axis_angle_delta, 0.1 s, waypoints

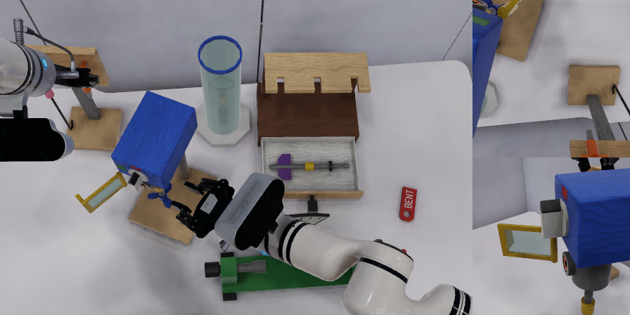R 390 84 172, 52 69 -50, 80 -60 1, 29. L 553 239 266, 46 -6 -89, 8 100 -2, 45. Camera 133 33 914, 39 -4 -92, -9 -100 0

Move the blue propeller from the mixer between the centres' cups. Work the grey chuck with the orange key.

right position: 0.0 0.0 0.1; rotation: -0.26 0.33 0.91 0.3; gripper: 3.0
left position: 0.9 0.3 0.4; rotation: 0.23 -0.50 -0.83 3.8; gripper: 4.6
